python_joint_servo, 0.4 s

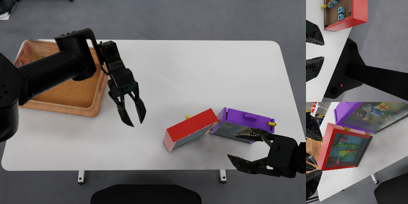R joints -135 -129 131 -154 147 -53 -57, 281 -242 243, 32 60 -73, -88 47 0, 59. L joints 95 159 67 -57 45 -38 -88, 369 41 160, -64 -31 -70, -45 90 1, 24. Camera 146 -6 872, 39 -1 -92, 2 -100 2
right.servo_j([-2.363, -2.259, 2.279, -2.681, 2.573, -0.931, -0.990])
right.gripper.move(0.059)
left.servo_j([1.651, 2.782, 1.161, -0.995, 0.785, -0.670, -1.530])
left.gripper.move(0.024)

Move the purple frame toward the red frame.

right.servo_j([-2.323, -2.286, 2.248, -2.707, 2.530, -0.920, -0.950])
right.gripper.move(0.060)
left.servo_j([1.648, 2.783, 1.156, -0.995, 0.788, -0.673, -1.528])
left.gripper.move(0.025)
